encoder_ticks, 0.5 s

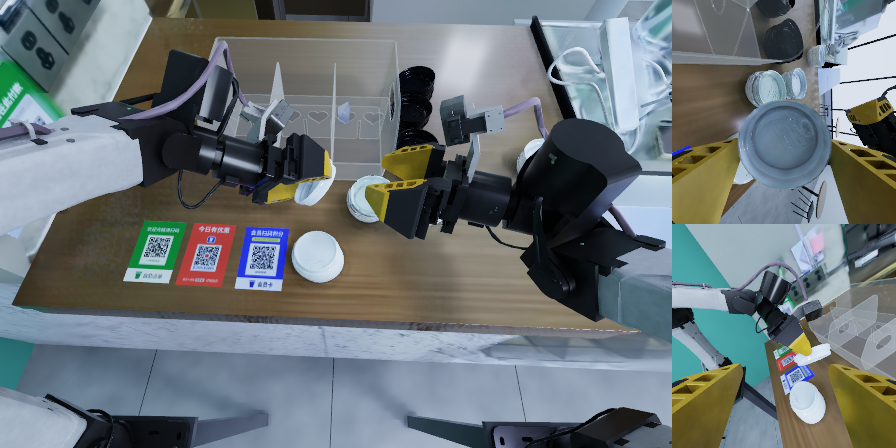R joints 22 80 36 38 -50 22, 297 -49 229, 30 95 -7, 83 -29 -47, 84. L joints -21 100 69 -23 46 -30, 348 49 145, 12 -82 -56, -18 -58 80, 80. Camera 59 4 557, 47 1 -88, 1 -100 0
2302,2964,2461,2475,1483,2304,84,1809,3188,2834,1784,2575,1712,80

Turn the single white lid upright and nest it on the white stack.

2327,3004,2498,2498,1418,2043,90,1833,3039,2541,2318,2715,1246,73
